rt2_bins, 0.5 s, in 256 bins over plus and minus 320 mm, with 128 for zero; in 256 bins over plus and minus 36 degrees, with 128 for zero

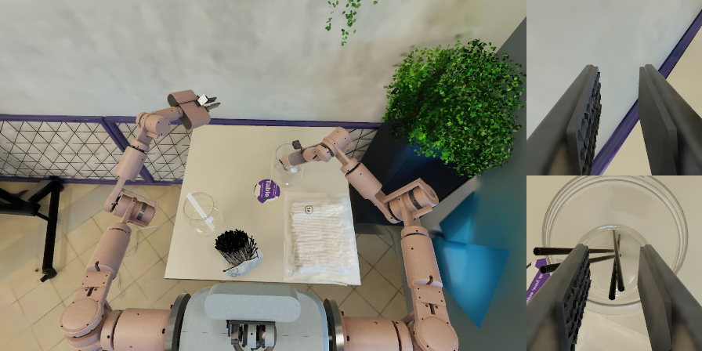R 658 -120 229, 51 19 -84, 38 -93 2, 26. L 826 209 352, 69 -56 -45, -72 -59 -37, 18. Camera -4 -17 1239, 49 2 -87, 3 -100 0

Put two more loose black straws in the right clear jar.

0 41 178 128 130 191 187 172 128 128 128 128 128 128 198
